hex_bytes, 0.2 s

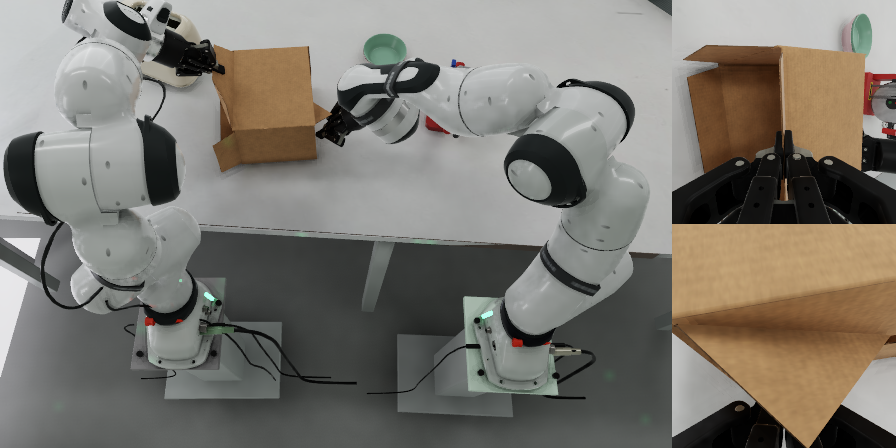R -25 1082 731, -64 76 6, 10 0 100, 0. L -266 955 825, 66 73 20, 74 -67 1, 4. Camera 1129, 1 91 41, 100 -1 0

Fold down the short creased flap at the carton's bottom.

75083C777800800800FEE800800800800800800FF5
